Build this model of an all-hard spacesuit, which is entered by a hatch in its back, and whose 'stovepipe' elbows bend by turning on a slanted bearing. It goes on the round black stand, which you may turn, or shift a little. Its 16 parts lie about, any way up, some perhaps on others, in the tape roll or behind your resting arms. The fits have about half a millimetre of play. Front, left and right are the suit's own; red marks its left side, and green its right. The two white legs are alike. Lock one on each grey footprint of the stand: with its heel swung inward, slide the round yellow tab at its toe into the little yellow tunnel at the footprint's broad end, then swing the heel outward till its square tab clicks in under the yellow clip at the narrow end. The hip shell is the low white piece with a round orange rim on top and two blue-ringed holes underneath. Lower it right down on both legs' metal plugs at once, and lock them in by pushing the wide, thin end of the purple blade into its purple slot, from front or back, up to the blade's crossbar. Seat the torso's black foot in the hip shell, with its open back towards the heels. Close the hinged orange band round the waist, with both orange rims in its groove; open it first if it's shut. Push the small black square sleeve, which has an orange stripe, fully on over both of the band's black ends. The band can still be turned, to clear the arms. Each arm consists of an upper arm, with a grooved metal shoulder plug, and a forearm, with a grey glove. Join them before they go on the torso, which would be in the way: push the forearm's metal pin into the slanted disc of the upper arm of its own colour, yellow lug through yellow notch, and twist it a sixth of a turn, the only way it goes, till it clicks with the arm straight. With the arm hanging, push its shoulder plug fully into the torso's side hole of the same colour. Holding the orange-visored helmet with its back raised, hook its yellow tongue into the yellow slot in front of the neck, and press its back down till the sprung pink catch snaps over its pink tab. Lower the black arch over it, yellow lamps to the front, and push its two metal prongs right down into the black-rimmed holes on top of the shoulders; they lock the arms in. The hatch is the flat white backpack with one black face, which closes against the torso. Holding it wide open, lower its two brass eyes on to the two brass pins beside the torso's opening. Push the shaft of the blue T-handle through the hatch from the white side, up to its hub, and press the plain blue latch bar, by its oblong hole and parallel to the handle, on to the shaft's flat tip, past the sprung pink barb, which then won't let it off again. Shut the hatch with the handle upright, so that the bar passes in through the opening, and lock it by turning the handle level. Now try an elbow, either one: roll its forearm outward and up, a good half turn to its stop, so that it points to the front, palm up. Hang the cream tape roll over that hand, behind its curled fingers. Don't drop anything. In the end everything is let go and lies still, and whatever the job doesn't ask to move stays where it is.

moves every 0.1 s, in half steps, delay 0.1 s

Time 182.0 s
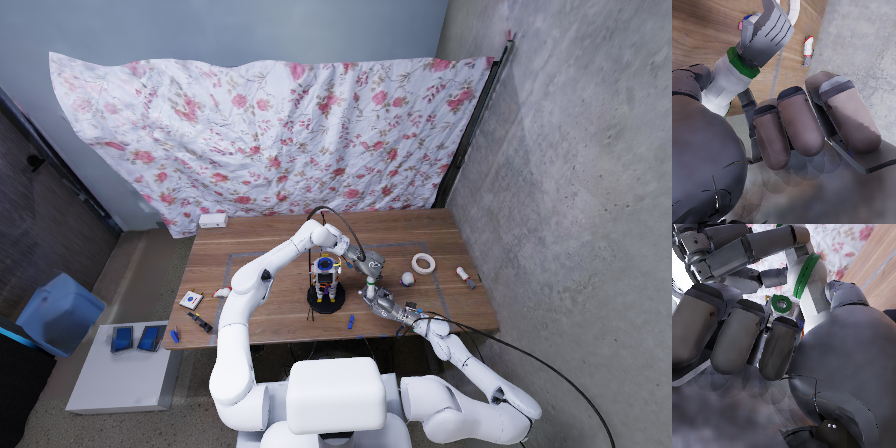C550 R536768394471507595584550522031e621730279 L537762407522581554597489477025e435700356

R506498498498502500516
R509494485498502500508
R510490473
R510492469e506484468
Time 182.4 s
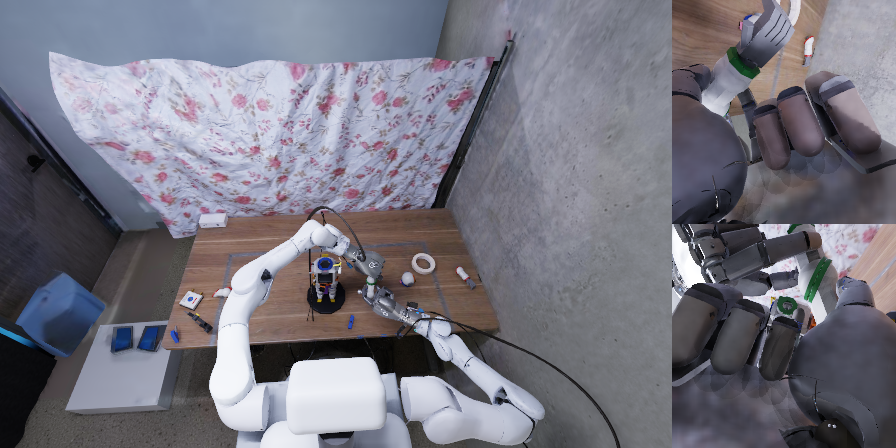C550 R537765392472506596584550521044e622728278 L537762407522581554597489477025e435700356

R510496473e502492466
R509498479
R507502486
R505502488
